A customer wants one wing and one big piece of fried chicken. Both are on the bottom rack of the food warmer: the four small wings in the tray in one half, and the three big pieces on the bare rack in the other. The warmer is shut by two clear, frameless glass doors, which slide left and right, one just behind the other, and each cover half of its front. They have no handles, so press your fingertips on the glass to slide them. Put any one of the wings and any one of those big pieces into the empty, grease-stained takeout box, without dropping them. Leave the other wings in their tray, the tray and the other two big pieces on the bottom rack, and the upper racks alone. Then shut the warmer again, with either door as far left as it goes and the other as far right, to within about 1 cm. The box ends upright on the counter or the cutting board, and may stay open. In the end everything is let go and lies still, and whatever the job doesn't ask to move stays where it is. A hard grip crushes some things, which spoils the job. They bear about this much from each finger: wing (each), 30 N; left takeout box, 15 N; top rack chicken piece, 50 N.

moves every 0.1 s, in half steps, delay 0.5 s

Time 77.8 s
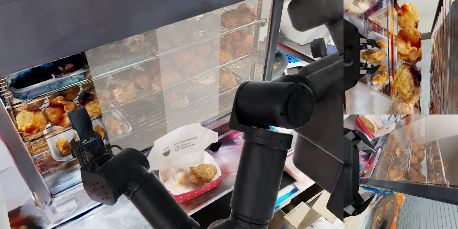C538 R585649478422534553556500583106e708610472 L431651416456536582588500548041e522649331

hold
hold
hold
hold
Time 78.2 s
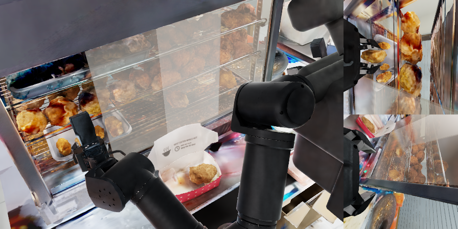C538 R585649478422534553556500583106e708610472 L432650414456536582588500548041e526649328

hold
L512498486496504499490
L524496472494508498490
L547494438491516496490
L568492413486522493490
L583502416480526494490
L597514435479530495490
L613536475476534496490
L625550508476534496490
L635556529476538496490e536468471
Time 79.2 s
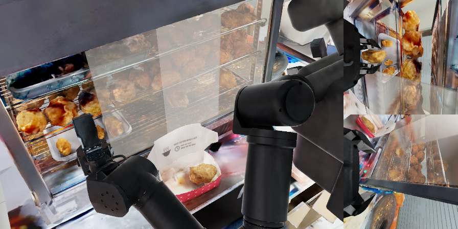C538 R585649478422534553556500583106e708610472 L442649404467542584593499537041e531644322

L638560531476540496490
L632562534478538497490
L624566531479536498490
L590582532481526499490
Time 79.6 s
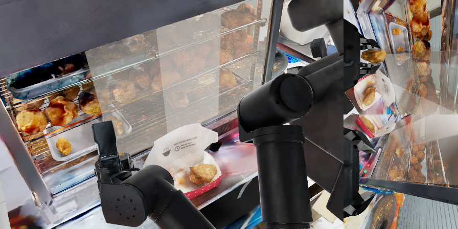C538 R585649478422534553556500583106e708610472 L464654399487556582599501514040e540635311

L564598531484516499490
L540604530488508497490
L527604528489504498490
L514590522493502500490
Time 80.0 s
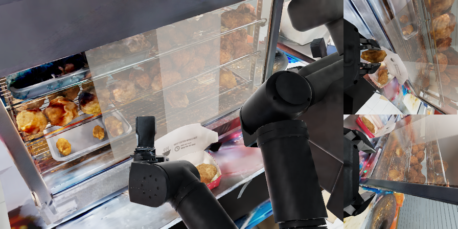C538 R585649478422534553556500583106e708610472 L489666405507568573599502489040e543629307

L513574513494502498490
L507556504
L503542502
L502522501
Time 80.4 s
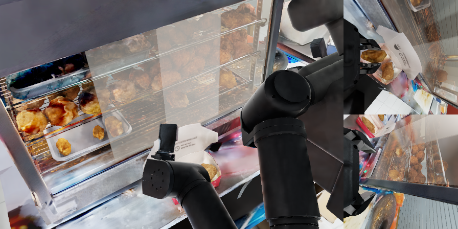C538 R585649478422534553556500583106e708610472 L496686411510575565598501483040e538628307

L503508499
hold
hold
L502500501497500501518
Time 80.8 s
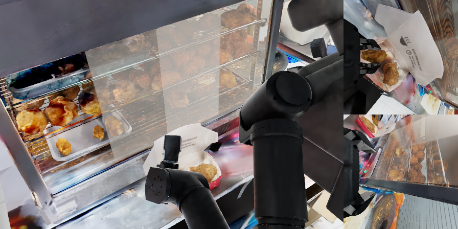C538 R585649478422534553556500583106e708610472 L497697412511577563598500482040e534631309

L502500501497500501518
L502500501500502500514
hold
L497486493
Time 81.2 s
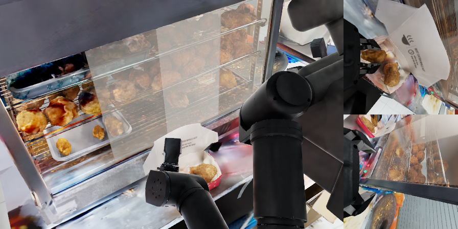C538 R585649478422534553556500583106e708610472 L497698412511577563598500482040e534631310

L496470492501500498500
L488436489506498499500
L482414483508498498500
L474408482512488501496
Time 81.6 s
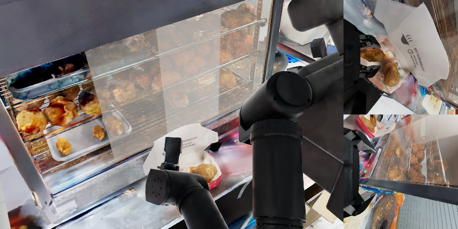C538 R585649478422534553556500583106e708610472 L497698413511577563598500482057e534631309

L466414482514476500500
L460420485522460500487
L450422488527446504489
L450420488528440505482
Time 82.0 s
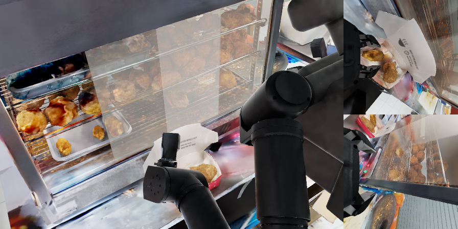C538 R585649478422534553556500583106e708610472 L496687411513574565598499481057e538630308

L449418490529440507487
L447420493528438512481
L446422497527438514487e561548560
L444436515526440515482e524532540
